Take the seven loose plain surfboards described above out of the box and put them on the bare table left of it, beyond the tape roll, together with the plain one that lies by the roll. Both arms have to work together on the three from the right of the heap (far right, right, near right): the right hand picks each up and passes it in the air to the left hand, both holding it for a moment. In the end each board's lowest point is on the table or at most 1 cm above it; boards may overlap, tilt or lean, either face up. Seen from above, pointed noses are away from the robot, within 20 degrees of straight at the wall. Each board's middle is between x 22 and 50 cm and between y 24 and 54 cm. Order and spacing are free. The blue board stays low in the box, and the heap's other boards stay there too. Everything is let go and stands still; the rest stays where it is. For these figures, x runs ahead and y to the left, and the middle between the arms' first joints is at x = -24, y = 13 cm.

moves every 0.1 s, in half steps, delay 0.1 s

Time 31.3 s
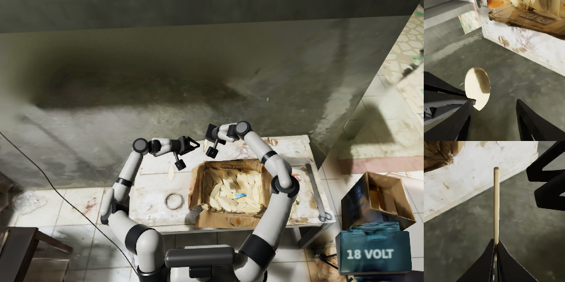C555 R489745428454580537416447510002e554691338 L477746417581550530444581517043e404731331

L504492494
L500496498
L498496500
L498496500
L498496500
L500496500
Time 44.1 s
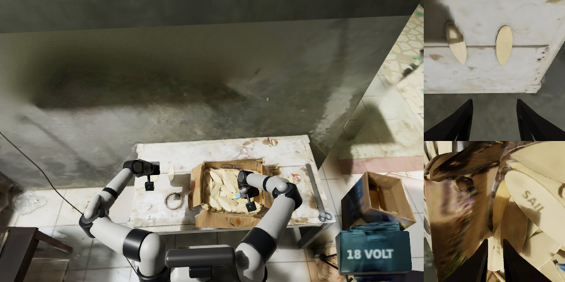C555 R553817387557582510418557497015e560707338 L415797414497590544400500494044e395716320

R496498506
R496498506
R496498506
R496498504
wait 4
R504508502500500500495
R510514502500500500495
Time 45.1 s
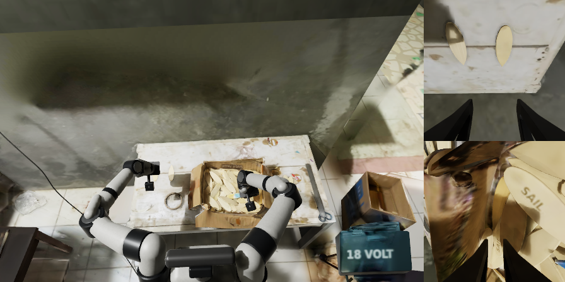C555 R553816388557582511418557497014e560708338 L415797414497590544400500494044e395716320

R512518501500500500495
R514518499500500500495
R512516501498500500495
R512516501
R510514498
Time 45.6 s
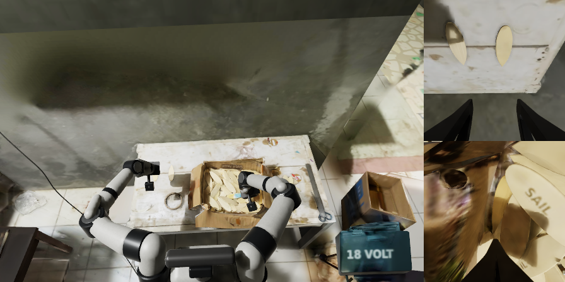C555 R555819389557581512418558497000e560709339 L415797414497590544400500494044e395716320

R508514496
R508512498
R508510498
R508510498
R508510498
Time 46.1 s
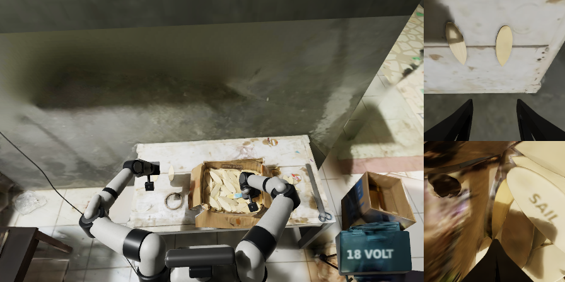C555 R556822389557581512418558496000e560711339 L415797414497590544400500494044e395716320

R508512498
R508512498
R508512496
R506508496
R506508498
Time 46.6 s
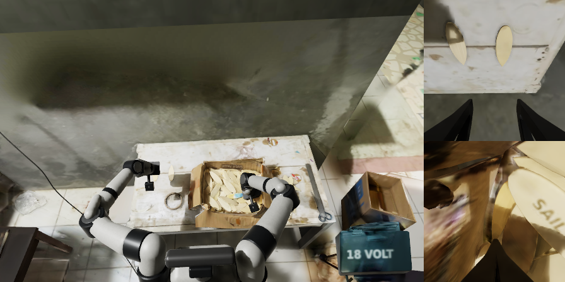C555 R558823389557581512418558496000e560712339 L415797414497590544400500494044e395716320

R508510500
R510510498
R506508498
R504504498
R504504498
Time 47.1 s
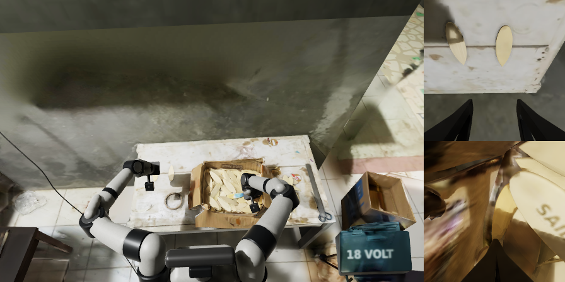C555 R559825389557581512418558496000e559713339 L415797414497590544400500494044e395716320

R502502498
R502502498
R502502498
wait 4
R496500498
R492500498
R490500500
R488500499
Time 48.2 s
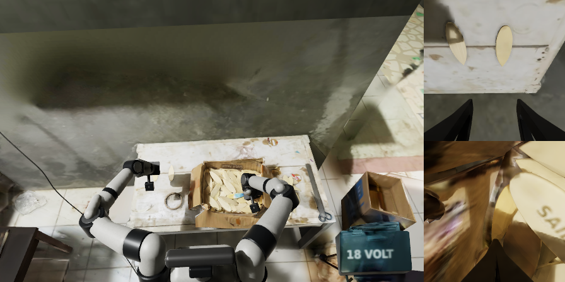C555 R559825389557581511418558496000e559714340 L415797414497590544400500494044e395716320

R488500499
R490498498
R492500498
R490500500
R490498500
